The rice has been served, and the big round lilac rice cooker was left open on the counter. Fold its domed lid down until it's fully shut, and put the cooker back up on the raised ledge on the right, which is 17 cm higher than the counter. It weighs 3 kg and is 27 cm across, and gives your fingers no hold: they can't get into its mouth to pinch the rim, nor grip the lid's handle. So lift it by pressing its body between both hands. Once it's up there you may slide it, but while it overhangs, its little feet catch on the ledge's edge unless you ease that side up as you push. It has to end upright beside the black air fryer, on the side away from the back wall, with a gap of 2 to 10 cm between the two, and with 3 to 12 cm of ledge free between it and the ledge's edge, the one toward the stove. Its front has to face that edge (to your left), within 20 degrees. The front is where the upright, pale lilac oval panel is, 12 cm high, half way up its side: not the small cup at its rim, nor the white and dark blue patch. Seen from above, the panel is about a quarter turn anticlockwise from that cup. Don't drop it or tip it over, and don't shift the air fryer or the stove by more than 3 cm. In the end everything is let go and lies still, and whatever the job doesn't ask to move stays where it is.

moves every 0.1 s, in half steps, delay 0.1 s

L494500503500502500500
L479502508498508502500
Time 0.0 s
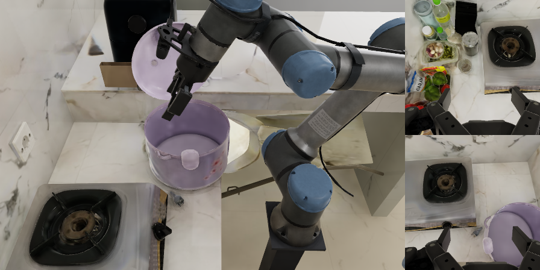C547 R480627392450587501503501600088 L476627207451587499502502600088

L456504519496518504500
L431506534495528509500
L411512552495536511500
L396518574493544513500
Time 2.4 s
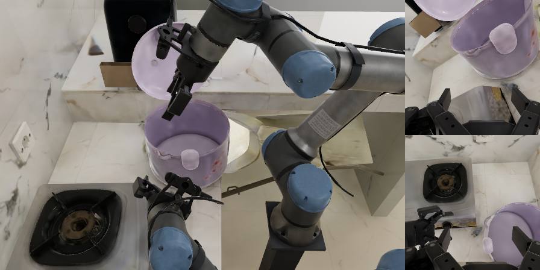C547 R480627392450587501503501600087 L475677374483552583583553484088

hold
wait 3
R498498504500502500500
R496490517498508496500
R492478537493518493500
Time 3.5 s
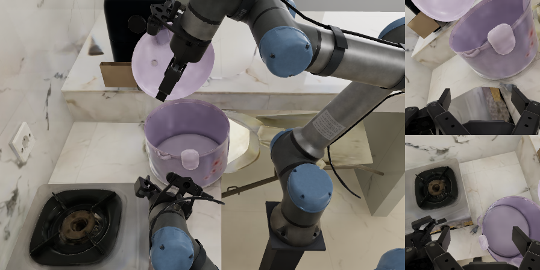C547 R478621404457590503523508597087 L475677374483553583584553484088

R487456636472556485500
R495458652470560487500
R507460666468562487500
R520466677467564490500
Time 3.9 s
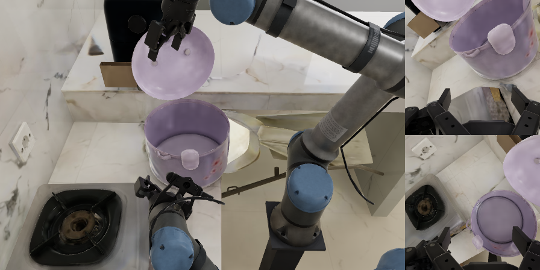C547 R477612433467594500562522576087 L475677374483553583584553484088

R535472683467564492500
R549480682467564496500
R560486676470560497500
R569490663472554501500
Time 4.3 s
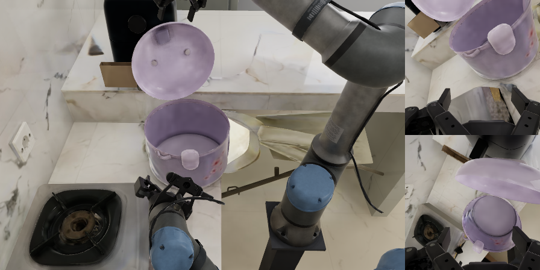C547 R485607467469595492586531539087 L475678374483553583584553484088

R571494643476548501500
R568498617480540502500
R554500586484530502500
R536502554490518503500
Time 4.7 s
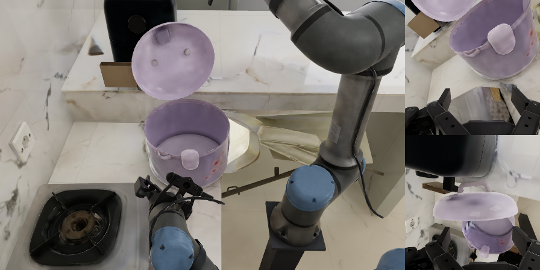C547 R497607489465593488593536511087 L475678374483553583584553484088

R515500524496508500500
R503502506
hold
hold
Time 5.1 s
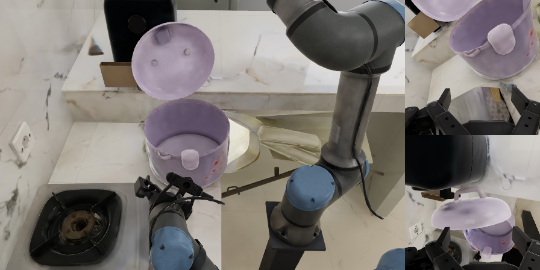C547 R499607492465593488593536507087 L475678374483553583584553484088

hold
hold
R498512504500500500460 L500502502500500502460
R497522508500500500460 L500504504500500502460
R497522506500500500460 L500504504498500502460
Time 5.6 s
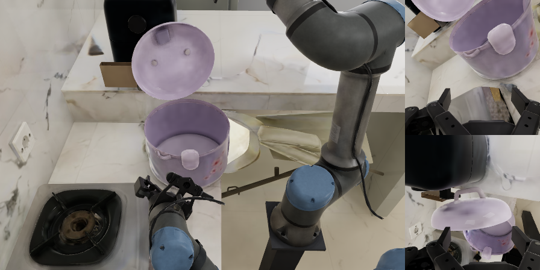C547 R499609493465593488593536507070 L475678374482552583583553484071

R499520506500500500460 L500502504498500502460
R497524508500500500460 L500500504498498502460
R497528510500500500460 L501498506500498504460
R497528510500500500470 L503502506500498502464
